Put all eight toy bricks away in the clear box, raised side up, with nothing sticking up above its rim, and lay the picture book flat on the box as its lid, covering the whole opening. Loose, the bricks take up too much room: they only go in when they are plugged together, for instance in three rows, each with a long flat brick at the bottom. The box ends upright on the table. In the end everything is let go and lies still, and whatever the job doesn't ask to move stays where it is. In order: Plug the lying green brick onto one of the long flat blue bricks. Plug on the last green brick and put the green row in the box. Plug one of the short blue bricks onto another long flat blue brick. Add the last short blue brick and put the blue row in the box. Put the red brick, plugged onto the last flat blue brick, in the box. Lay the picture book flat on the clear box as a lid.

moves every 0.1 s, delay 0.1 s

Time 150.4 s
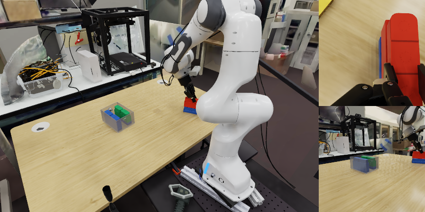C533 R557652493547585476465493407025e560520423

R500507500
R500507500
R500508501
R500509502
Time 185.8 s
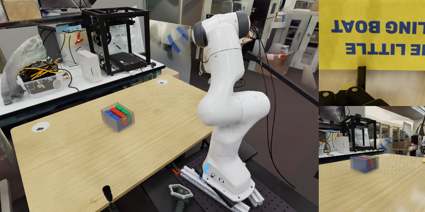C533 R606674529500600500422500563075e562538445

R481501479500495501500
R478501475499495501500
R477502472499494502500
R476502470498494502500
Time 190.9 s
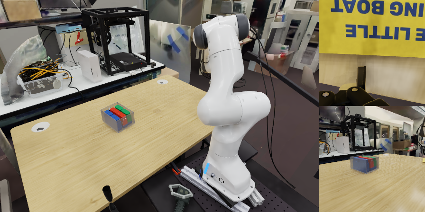C533 R608676532500600500420500560075e563540447

R479493474500498501500
R479493472
R479493471499498501500
R479493471
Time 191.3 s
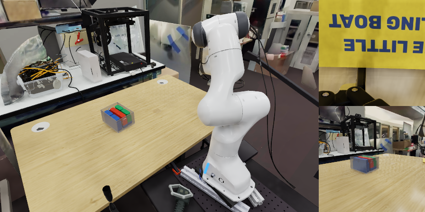C533 R604676528500600500419500559075e561538445

R479493471499497500500
R480493471
R481493470500497500500
R481493469499497500500
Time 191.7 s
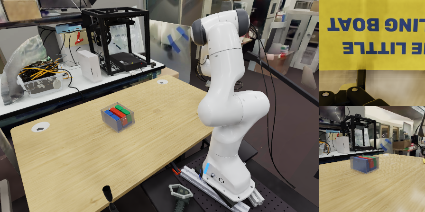C533 R600676524500600500418500557075e560535443

R482493469499497501500
R481493469499497501500
R482493469499497500500
R481493470499497500500
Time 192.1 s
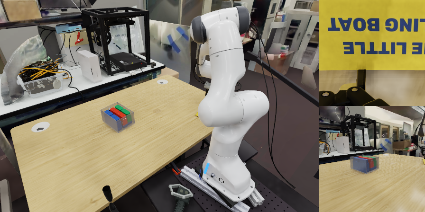C533 R596676519500600500417500555075e559533440

R481493470499496500500
R481493469499496500500
R482493469499496500500
R482493469499497500500
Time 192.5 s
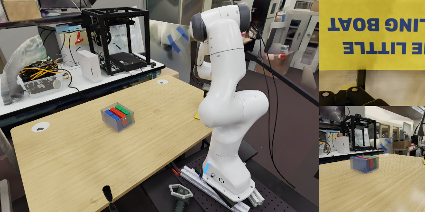C533 R592676514500600500415500553075e558530437

R482493469500497500500
R482493469500497500500
R482493469499497501500
R482493469499496501500
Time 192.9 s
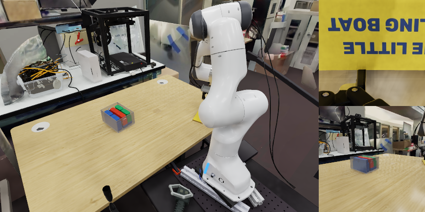C533 R589676509500600500414500552075e557528434

R482493469499496501500
R482493470500496500500
R482493470500496500500
R481493470500496500500
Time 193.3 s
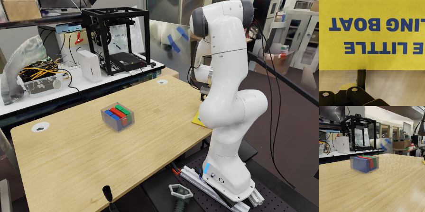C533 R585676504500600500413500549075e556525431

R481493469499497501500
R482493469499497501500
R482493470
R483493470500497501500
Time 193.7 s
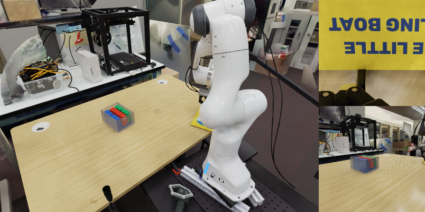C533 R582675499500600500411500546075e556523428

R482493470
R482493470500497500500
R482493470
R482494470
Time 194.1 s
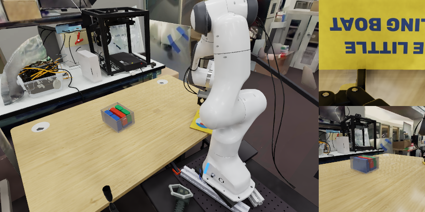C533 R579675494500600500410500544075e556521425

R483495470500499501500
R486496473
R487496477
R489496482
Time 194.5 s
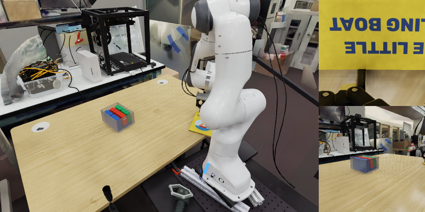C533 R576675489500600500409500542075e556520422

R490496485
R491496487
R491496488
R492496489
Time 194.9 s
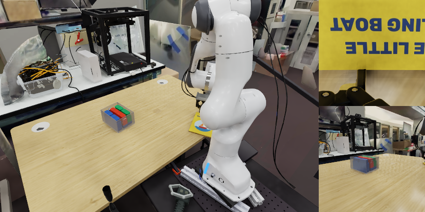C533 R575675488500600500409500542075e557519421

R492496489
R492496490
R494496493
R497497496
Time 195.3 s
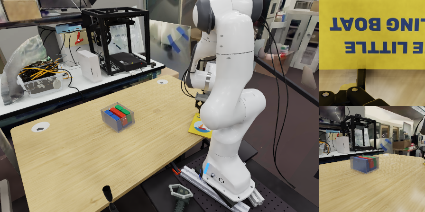C533 R574675486500600500409500542075e557518420

R499498499
hold
R502501502
R502502502
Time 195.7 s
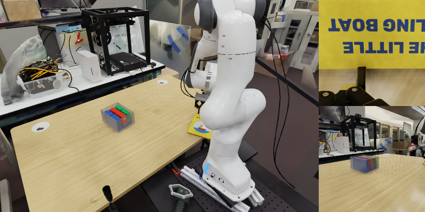C533 R573674485499600500409499542075e558517418

R503502502
R503502502
R502502502
R502502502
R502502502
R502502502
R502502502
R502502502
R502501502
R502501502
hold
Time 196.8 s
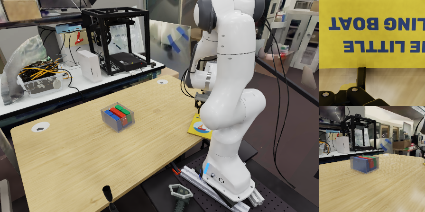C533 R573674485500600500409500542075e558518418

hold
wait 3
R500495500
R500491501
R502476504499504502500
